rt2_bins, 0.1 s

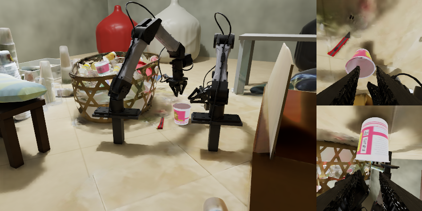R 292 -116 135, -18 88 -43, -97 -23 -7, 49. L 323 -43 156, 5 -8 -100, 75 -65 9, 38. Camera -921 -89 548, 93 12 -35, 13 -99 1

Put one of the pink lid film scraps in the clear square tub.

0 128 128 128 128 128 128 122 128 128 128 128 128 128 152
